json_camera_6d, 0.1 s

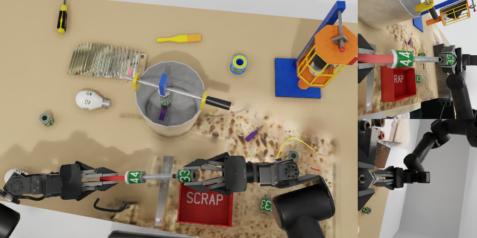R 25 126 872, -100 5 -1, -5 -99 10, 28. L -163 143 947, 92 -2 38, 5 99 -9, 12. Camera 1087, 0 -27 -96
{"right": {"position": [0.025, 0.126, 0.872], "rotation": [0.010, -0.100, -0.995, -0.049, -0.994, 0.099], "gripper": 0.028}, "left": {"position": [-0.163, 0.143, 0.947], "rotation": [0.380, -0.106, -0.919, 0.055, 0.994, -0.092], "gripper": 0.012}}

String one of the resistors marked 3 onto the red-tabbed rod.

{"right": {"position": [0.014, 0.126, 0.875], "rotation": [0.015, -0.097, -0.995, -0.048, -0.994, 0.096], "gripper": 0.000}, "left": {"position": [-0.163, 0.143, 0.947], "rotation": [0.380, -0.106, -0.919, 0.055, 0.994, -0.092], "gripper": 0.000}}
